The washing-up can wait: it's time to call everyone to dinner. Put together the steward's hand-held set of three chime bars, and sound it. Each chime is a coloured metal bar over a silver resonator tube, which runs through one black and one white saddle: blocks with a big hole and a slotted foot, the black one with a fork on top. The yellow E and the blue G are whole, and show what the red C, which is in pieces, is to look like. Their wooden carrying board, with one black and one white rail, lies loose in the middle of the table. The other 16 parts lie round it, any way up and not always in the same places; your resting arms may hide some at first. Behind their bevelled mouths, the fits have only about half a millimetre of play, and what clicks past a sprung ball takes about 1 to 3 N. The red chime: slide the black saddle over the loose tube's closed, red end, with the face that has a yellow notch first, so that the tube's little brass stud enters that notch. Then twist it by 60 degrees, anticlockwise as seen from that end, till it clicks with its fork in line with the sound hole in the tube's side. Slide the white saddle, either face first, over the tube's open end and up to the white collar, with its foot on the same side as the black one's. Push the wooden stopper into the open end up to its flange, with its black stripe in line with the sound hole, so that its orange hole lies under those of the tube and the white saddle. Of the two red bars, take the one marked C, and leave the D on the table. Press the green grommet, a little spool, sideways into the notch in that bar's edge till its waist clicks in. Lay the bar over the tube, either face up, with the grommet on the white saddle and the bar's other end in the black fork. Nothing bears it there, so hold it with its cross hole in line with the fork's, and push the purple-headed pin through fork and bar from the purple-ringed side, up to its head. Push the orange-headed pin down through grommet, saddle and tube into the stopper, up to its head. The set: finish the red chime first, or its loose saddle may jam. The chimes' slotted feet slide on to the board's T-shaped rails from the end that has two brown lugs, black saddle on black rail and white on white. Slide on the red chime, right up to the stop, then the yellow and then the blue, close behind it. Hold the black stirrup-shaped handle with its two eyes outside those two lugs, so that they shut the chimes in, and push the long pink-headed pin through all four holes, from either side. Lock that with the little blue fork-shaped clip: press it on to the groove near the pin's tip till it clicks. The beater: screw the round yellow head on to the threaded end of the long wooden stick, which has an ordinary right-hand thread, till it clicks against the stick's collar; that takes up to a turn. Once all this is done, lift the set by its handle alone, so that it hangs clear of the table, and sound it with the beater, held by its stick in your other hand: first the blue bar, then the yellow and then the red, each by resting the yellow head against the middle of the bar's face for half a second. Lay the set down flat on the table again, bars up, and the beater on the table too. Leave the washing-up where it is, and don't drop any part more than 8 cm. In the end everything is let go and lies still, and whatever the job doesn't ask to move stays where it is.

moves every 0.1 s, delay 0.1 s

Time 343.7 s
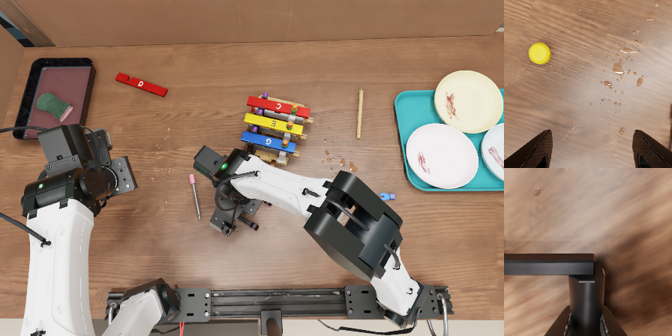C571 R490697294501600499413501550017 L423660303486591540595500532051

R491499506503496501490 L497504493501496500500
R491499506503496501490 L499504493501497501500
R491499506503497501490 L499504493501497501500
R491499506503497501490 L499504493
R493499504503497501490 L499504494
